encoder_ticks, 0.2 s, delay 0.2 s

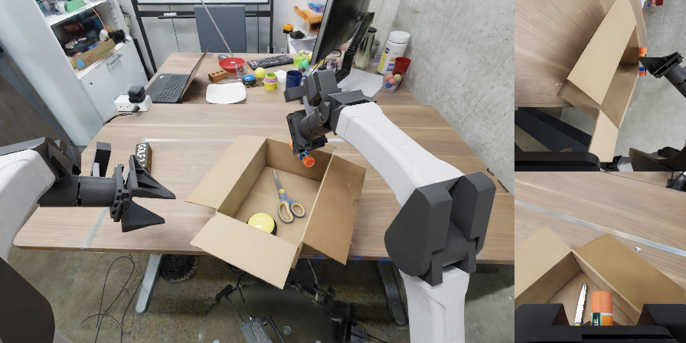R joints 17 127 126 -48 -3 -2, 525 -76 158, 61 25 -75, 36 -93 -2, 24. L joints 25 95 81 -74 58 -2, 295 229 205, 38 -76 -53, 23 -48 85, 72. Camera 17 26 616, 68 2 -73, 2 -100 -1
2247,3497,3481,1507,2010,2022,24,2334,3129,2966,1211,2709,2025,72

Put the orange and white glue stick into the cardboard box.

2287,3477,3381,1624,2058,2059,0,2333,3130,2955,1178,2727,2057,74
